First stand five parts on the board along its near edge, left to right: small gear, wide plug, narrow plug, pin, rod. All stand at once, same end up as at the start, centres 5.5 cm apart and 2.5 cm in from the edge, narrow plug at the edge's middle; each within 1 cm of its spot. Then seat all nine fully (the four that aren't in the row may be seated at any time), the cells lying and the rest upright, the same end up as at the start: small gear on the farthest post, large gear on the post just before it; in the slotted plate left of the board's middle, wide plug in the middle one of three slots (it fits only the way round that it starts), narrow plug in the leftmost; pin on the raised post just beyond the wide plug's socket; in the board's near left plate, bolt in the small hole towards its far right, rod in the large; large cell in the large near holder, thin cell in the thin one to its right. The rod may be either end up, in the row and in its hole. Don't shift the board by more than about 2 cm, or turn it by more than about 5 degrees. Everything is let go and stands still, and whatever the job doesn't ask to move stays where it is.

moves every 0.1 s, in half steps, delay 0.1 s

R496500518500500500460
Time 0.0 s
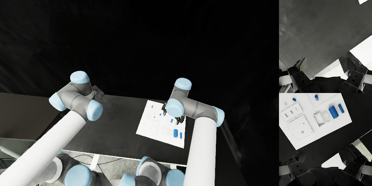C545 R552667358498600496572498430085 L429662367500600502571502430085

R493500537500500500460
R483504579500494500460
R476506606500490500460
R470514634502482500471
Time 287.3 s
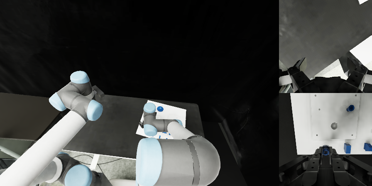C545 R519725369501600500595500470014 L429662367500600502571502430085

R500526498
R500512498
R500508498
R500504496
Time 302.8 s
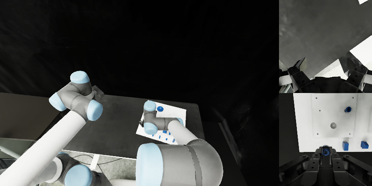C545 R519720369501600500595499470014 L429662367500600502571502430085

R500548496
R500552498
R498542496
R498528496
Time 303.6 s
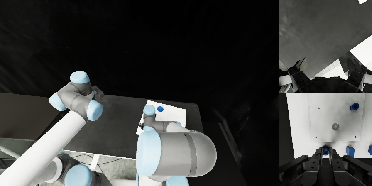C545 R518729369501600500595500470014 L429662367500600502571502430085

R500504496
R500504496
R500504496
R500504496
R500504496
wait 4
R500500500500500500514
R500500500500500500514
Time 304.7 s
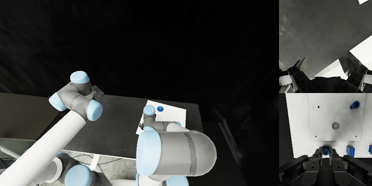C545 R518729369501600500595499470014 L429662367500600502571502430085

R502482500500500500514
R502464500500500500505
R527432494
R551414487
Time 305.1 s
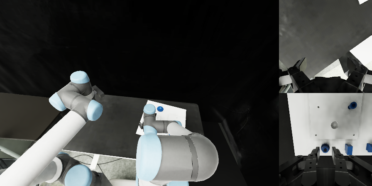C545 R519726368501600499595499470028 L429662367500600502571502430085

R594418476
R615436468
R634462462
R636476460
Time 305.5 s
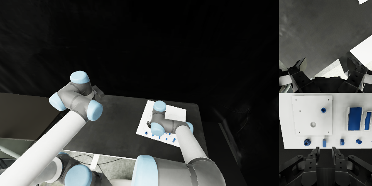C545 R535713363500600499595499470028 L429662367500600502571502430085

R638492460
R638498458
R620514463
R601524467
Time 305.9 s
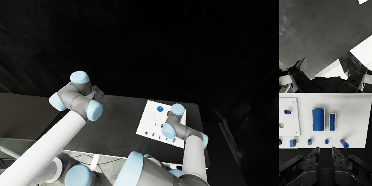C545 R560712356500600500595499470028 L429662367500600502571502430085

R560534481
R531534489
R506524497
R504510498
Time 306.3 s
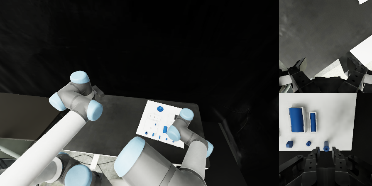C545 R571717353501600500595499470028 L429662367500600502571502430085

hold
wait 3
R488482505
R475466508
R428462524
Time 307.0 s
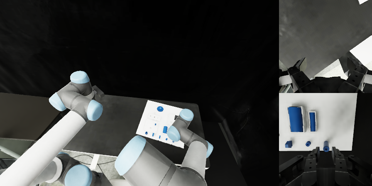C545 R570717353500600500595500470028 L429662367500600502571502430085

R388468536
R353484547
R349492549
R349510549
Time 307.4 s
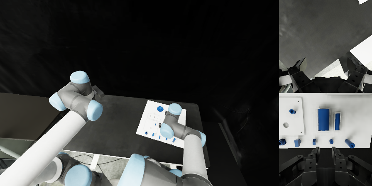C545 R550712359500600500595500470028 L429662367500600502571502430085

R349516549
R370540541
R390558534
R438562521
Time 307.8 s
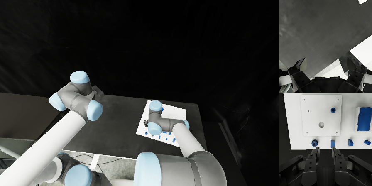C545 R527715366500600500595499470028 L429662367500600502571502430085

R467552511
R494526503
R496512500
hold
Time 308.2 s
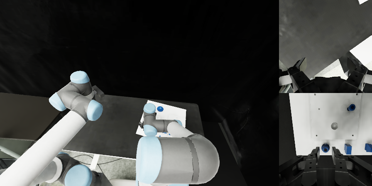C545 R519725369501600500595499470028 L429662367500600502571502430085

hold
R498510500
R498520500
R498526498
R500522498
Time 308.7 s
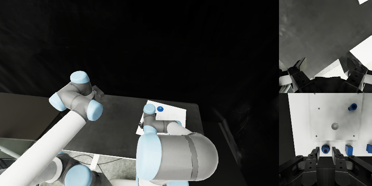C545 R519727369501600500595499470028 L429662367500600502571502430085

R500512498
R500506498
hold
hold
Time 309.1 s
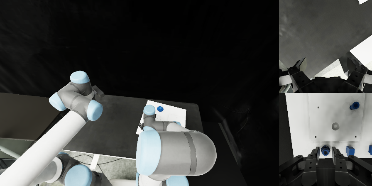C545 R519729369501600500595499470028 L429662367500600502571502430085

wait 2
R498500500500500500473
R498498500500500500473
R498498500500500500474
R500498500498500500487
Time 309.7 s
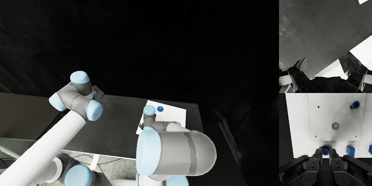C545 R518729369501600500595499470013 L429662367500600502571502430085

R500480502500500500487
R500460502500500500487
R500444502
R500442504
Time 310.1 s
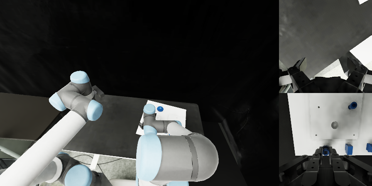C545 R518726368501600499595499470014 L429662367500600502571502430085

R500462504
R500480504
R500496502
R500496502
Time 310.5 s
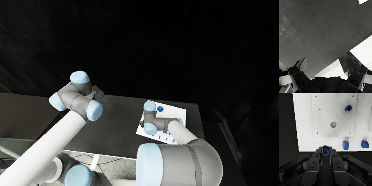C545 R518720369501600499595499470014 L429662367500600502571502430085

R500496502
R500496502
R500496502
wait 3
R500516502
R500532500
R500548500
R500550498
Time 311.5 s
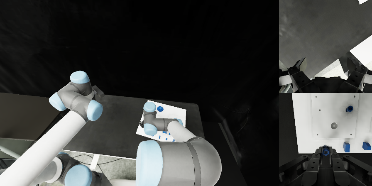C545 R518723369501600500595499470014 L429662367500600502571502430085

R500540498
R500528496
R500514496
R500510496
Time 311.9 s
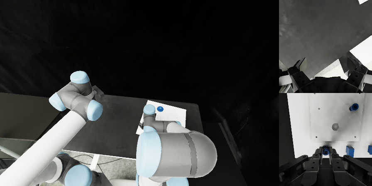C545 R518728369501600500595500470014 L429662367500600502571502430085

R500506496
R500506496
R500502496
hold
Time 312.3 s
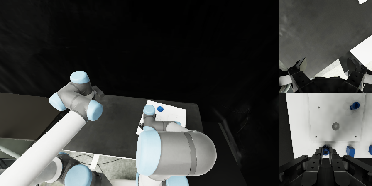C545 R518729369501600500595499470014 L429662367500600502571502430085

hold
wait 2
R500500500500500500514
R500500500500500500514
R502482500500500500514
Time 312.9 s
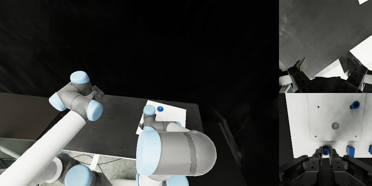C545 R519729369501600500595499470018 L429662367500600502571502430085

R502464500500500500505
R527432494
R551414487
R593418476
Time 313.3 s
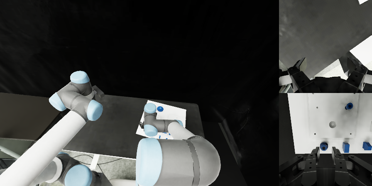C545 R521722368501600499595499470028 L429662367500600502571502430085

R615438470
R634464464
R636476460
R636492458
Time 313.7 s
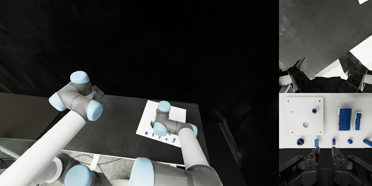C545 R542712362500600499595499470028 L429662367500600502571502430085

R636498458
R620514463
R603526469
R560536481
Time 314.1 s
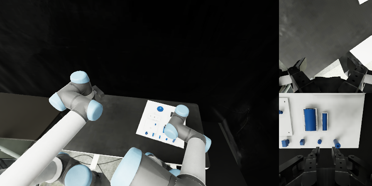C545 R565713355500600500595499470028 L429662367500600502571502430085

R531536491
R506522497
R504510498
hold
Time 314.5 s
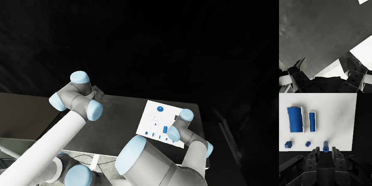C545 R571718353500600500595499470028 L429662367500600502571502430085

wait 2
R488484505
R475468508
R428462524
R390468536
